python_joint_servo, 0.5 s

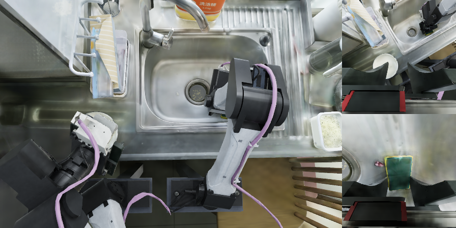R joints -9 137 44 21 32 -7, 276 -274 -154, 17 -57 -81, -19 -82 54, 61. L joints 35 33 38 -66 46 53, 157 122 156, 68 -39 -62, -50 -87 0, 59. Camera 141 0 698, 13 -5 -99, 0 -100 5
right.servo_j([-0.158, 2.397, 0.776, 0.360, 0.563, -0.116])
right.gripper.move(0.061)
left.servo_j([0.614, 0.581, 0.661, -1.158, 0.795, 0.926])
left.gripper.move(0.059)

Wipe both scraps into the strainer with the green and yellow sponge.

right.servo_j([-0.156, 2.388, 0.774, 0.349, 0.551, -0.123])
right.gripper.move(0.048)
left.gripper.move(0.060)
